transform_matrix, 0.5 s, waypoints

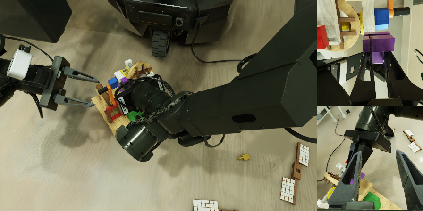R 272 -43 281, -4 100 -8, 92 0 -40, 44. L 192 0 229, -59 -70 -41, 77 -64 0, 13. Camera 516 163 642, -56 -14 -82, -25 97 0
right matrix: 0.400 0.915 -0.042 0.272 0.095 0.005 0.996 -0.043 0.911 -0.403 -0.085 0.281; gripper: 0.044
left matrix: 0.265 0.766 -0.586 0.192 0.316 -0.643 -0.698 0.000 -0.911 -0.001 -0.412 0.229; gripper: 0.013

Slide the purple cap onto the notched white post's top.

right matrix: 0.401 0.915 -0.042 0.272 0.097 0.003 0.995 -0.043 0.911 -0.403 -0.088 0.281; gripper: 0.045
left matrix: 0.263 0.763 -0.591 0.183 0.311 -0.647 -0.696 0.002 -0.913 -0.001 -0.407 0.230; gripper: 0.000
